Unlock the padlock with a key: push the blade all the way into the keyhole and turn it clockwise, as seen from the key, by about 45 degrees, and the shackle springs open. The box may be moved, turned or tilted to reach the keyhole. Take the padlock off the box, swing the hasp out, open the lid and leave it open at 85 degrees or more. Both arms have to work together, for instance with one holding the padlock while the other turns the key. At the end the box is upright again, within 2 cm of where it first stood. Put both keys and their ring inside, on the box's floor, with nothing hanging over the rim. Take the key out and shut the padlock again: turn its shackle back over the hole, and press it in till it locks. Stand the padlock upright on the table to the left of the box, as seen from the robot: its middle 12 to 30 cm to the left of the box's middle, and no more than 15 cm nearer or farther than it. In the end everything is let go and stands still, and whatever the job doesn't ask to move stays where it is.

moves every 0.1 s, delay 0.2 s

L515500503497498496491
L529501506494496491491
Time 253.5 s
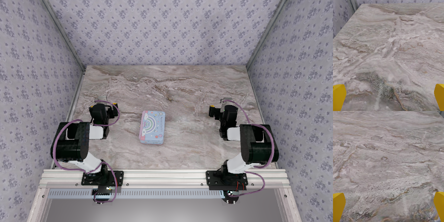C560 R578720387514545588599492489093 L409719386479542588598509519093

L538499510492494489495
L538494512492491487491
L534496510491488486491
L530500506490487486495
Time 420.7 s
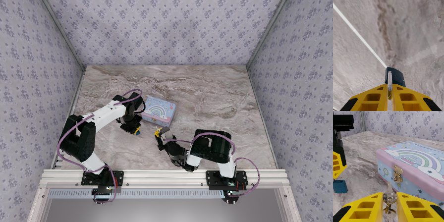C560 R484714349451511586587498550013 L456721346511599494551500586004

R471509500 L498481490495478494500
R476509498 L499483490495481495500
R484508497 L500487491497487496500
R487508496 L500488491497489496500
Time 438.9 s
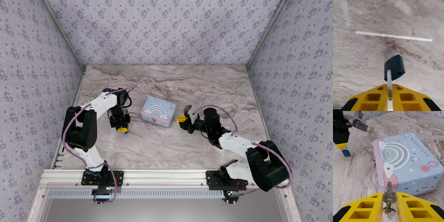C560 R513704359420535549555510583013 L440723349509596474599494513004

R510502511502508497490
R508502508501507498490
R505502505501505498490
R503502502
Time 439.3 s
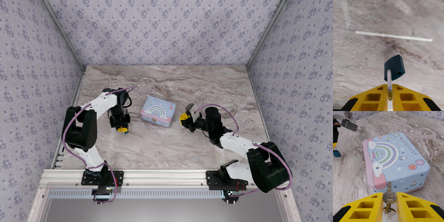C560 R516704362424536554560507579013 L440723349509596474599494513004

R501502500
R500502499
R499502498
R499502498
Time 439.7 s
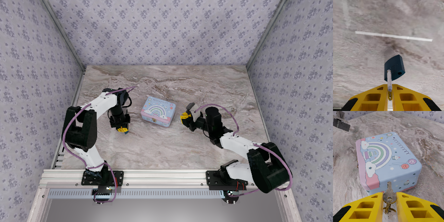C560 R517704363426536557563506577013 L440723349509596474599494513004

R499501498
R499502498
R499502498
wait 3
L500502500
L500505499
L500506500
L501507502
L501505505
L501505505
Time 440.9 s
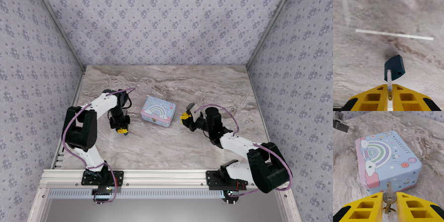C560 R517705363426537557563506577013 L440725347509596473599494513004

L501504505
L501503504
L501503504
L501502504
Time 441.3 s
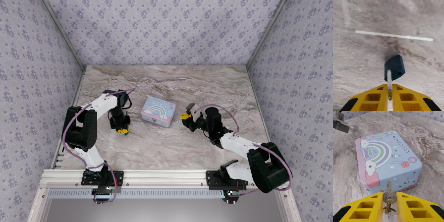C560 R517705363426537557563506577013 L440726348509596473599494513004

L501502503
L501502503
L500502502
L500502501
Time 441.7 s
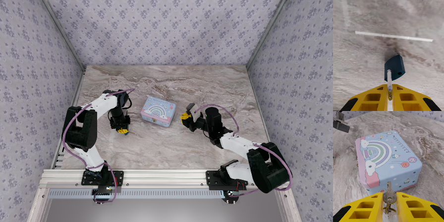C560 R517705363426537557563506577013 L440726348509596474599494513004

hold
hold
hold
hold
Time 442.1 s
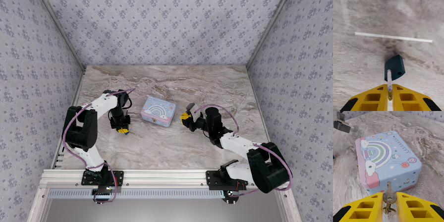C560 R517705363426536557563506577013 L440726348509596475599494513004

hold
L500501498
L500501499500500500523
L500501499500500500523
L500500500500500500517
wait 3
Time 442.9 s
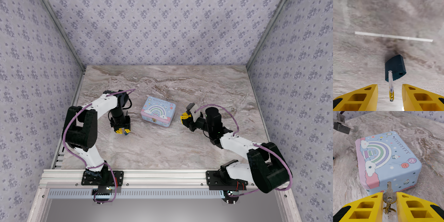C560 R517705363426536557563506577013 L440727348509596474599494513025

L500491501508502499500
L500481502515503499500
L503474503522505498500
L508468509528506497500
L515475512530506497500
L520484513529506498500
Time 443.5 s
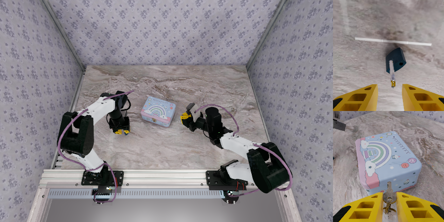C560 R517705363426536557563506577013 L441722347511599488599490508025

L524490516529505498500
L528490520530503497500
L529489523532501496500
L531487525533500495500
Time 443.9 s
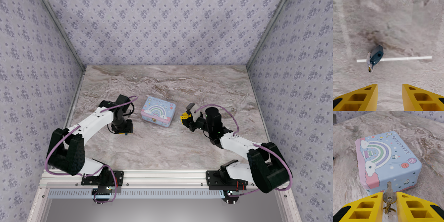C560 R517705363426536557563506577013 L447721345512599508599489494025

L532485527534500494500
L533483529534500493500
L534481530535499492500
L534478530536499491500
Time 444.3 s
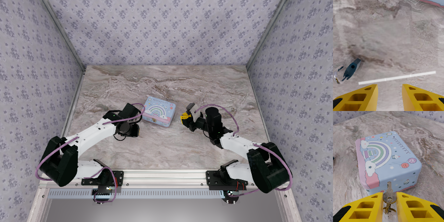C560 R517705363426536557563506577013 L455722346514594530598491483025

L535476530536499490500
L536473530537499488500
L538471530537500487500
L538469529537500487500
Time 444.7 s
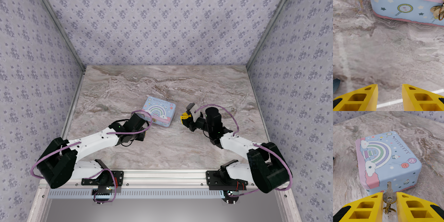C560 R517705363426536557563506577013 L463724348518584551596495474025

L536471528536500487500
L533475527536501487500
L526481524535501488500
L521481521533501487500
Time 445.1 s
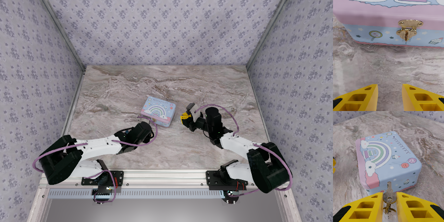C560 R517705363426536557563506577013 L472725351525568569595499467025

L519476520530501486500
L518470519528501484500
L518467517525500484500
L516469514522500485500
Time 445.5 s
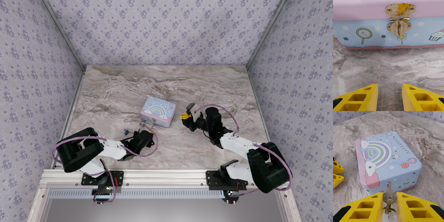C560 R517705363426536557563506577013 L473731353528554579593506463025

L515471512520500485500
L512473511519500486500
L511475509518501487500
L510472509516500487500
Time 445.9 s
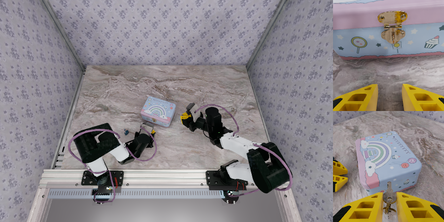C560 R517705363426536557563506577013 L474733354532544584592507462025

L510469508514500487500
L509470507511499488500
L508473506509499490500
L506477505507498491500
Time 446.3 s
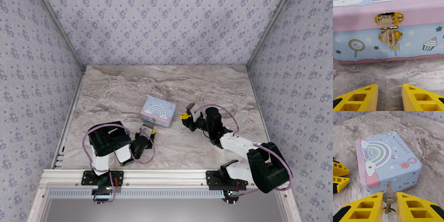C560 R517705363426536557563506577013 L476731355535536587592507460025

L505480505507498492500
L505481504506499492500
L505484504505499493500
L503490502503500496500
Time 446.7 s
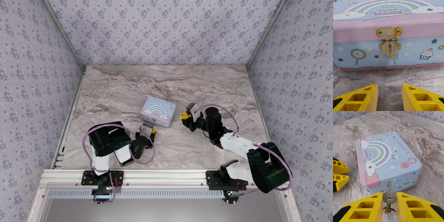C560 R517705363426536557563506577013 L476729356535531588592505461025

L502494501502500497500
L502497501
hold
hold
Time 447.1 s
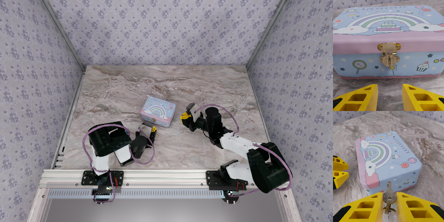C560 R517705363426536557563506577013 L477726356536527589593502462025

L500502500
L500502500
L500502500
L500502500
L500502500
L500502500
L500502500
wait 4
L503501506
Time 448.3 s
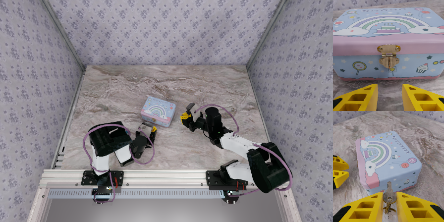C560 R517705363426536557563506577013 L477726356536527589592502462025

L505501512
L506500510
L506500511
L505503509
L504504508
L504505507498501502500
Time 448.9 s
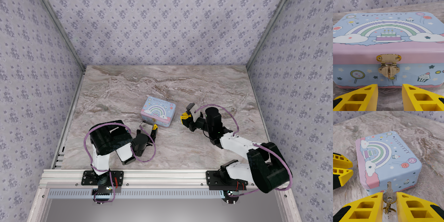C560 R517705363426536557563506577013 L479725360536525590593501463025

L504505506498501502500
L504504507498501502500
L503505507498501502500
L502505506498501502500
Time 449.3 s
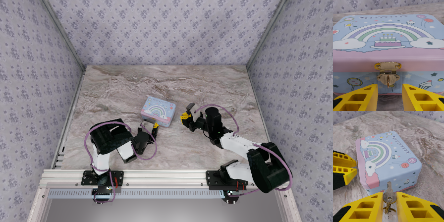C560 R517705363426536557563506577013 L480725362536525590593501463025

L503505506498501502500
L503505505498501502500
L503505505
L502505504
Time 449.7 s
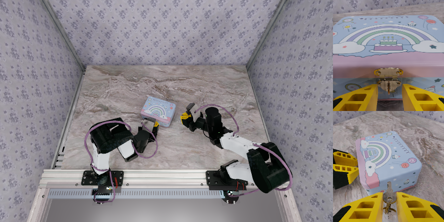C560 R517705363426536557563506577013 L480725364535525590593501463025

L502504504
L502504503498501501495
L502503502499501501495
L501503502
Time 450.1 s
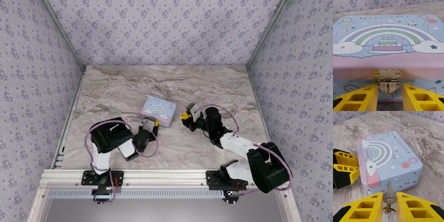C560 R517705363426536557563506577013 L480725364535526590593502463024

L501503502
L501502501
hold
L501501500499501501495
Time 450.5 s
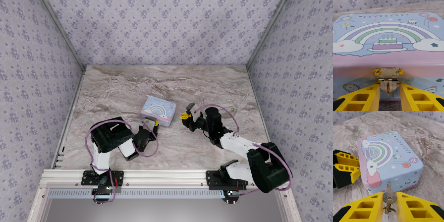C560 R517705363426536557563506577013 L480726365536527590593502463021

L501501500499501501495
L501501500499501500495
L500500499500500500495
hold
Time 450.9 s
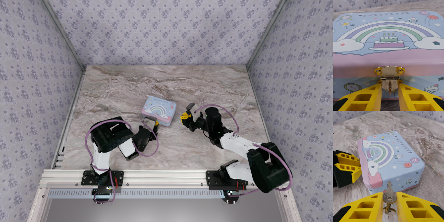C560 R517705363426536557563506577013 L481726365536527589593502462017

hold
L500500499500500500509
hold
hold
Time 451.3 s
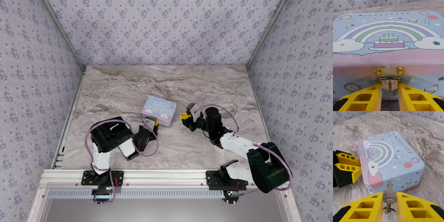C560 R517705363426536557563506577013 L481726365536527589593502462017

hold
L498500497495500502500
L497500494490500503500
L497500493483500506500
L497501493479500508500
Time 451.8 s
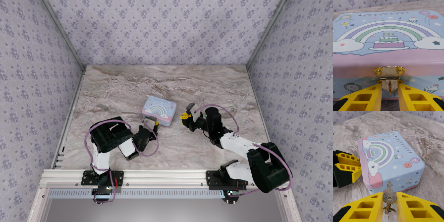C560 R517705363426536557563506577013 L480726364536530588592503462017

L498501495476499509500
L496505494473499510500
L493507493472498510500
L492507491471498510500
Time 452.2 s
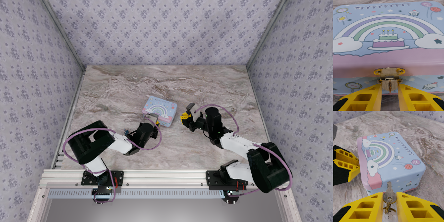C560 R517705363426536557563506577013 L482724364534550580591503460017

L491505490471498510500
L491501491472498510500
L491488492480498507500
L492476494488498504500
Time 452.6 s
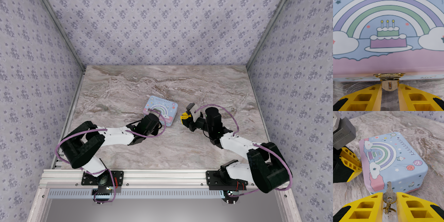C560 R517705363426536557563506577013 L482725363527573563591501459017

L494468498494497502500
L497459504499497500500
L500454512501497498500
L502453516502497498500
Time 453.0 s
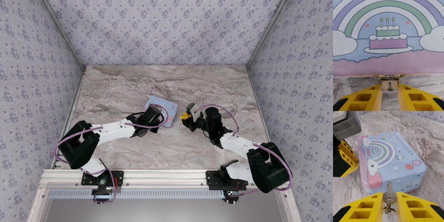C560 R517705363426536557563506577013 L481719362523581554591502459017

L503454520503498498500
L504457522503498498500
R487502506 L504465522503499499500
R473505512 L504473520
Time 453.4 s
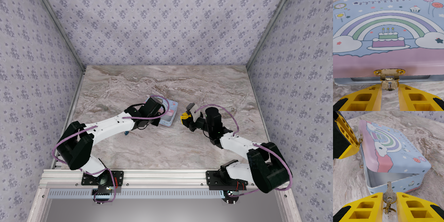C560 R517705363426536557563506577013 L483706368524579556592500460017

R463504519 L505480519
R472491521503502503490 L503486515
R471482526506504505490 L506483520
R467483526507504505490 L507480526
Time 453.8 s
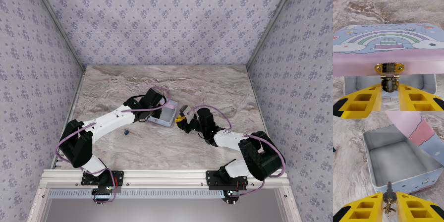C560 R508712363426543552560508579013 L485700373524579556592500461017

R472488521505503504490 L507481524
R473492520504503504490 L504486516
R476493521504503504490 L501492507
R477492519504502504490 L501493505
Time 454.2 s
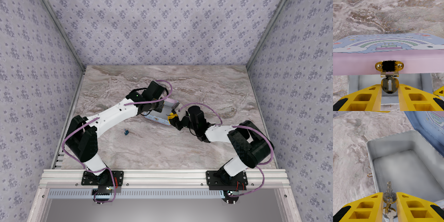C560 R500713367426541554561507579013 L487696378524579556592500461017

R485497514504502504490 L500493505
R492503510504502503490 L502494505
R496505508503502503490 L503495504
R499504506503502503490 L502496503
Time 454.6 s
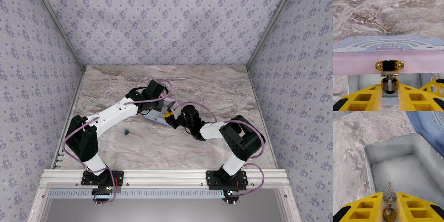C560 R495715371426540555562506578013 L486696378524579556592501461017

R501501504503501503490 L501498503
R503503502502501502490 L501498502
R504506501 L501499502
R505509501 L500499502
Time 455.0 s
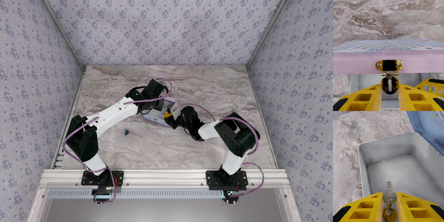C560 R495717371426538556562506578013 L487695379524579557592501461017

R506511501
R506514500 L500499502
R506515499
R506515499497501498490
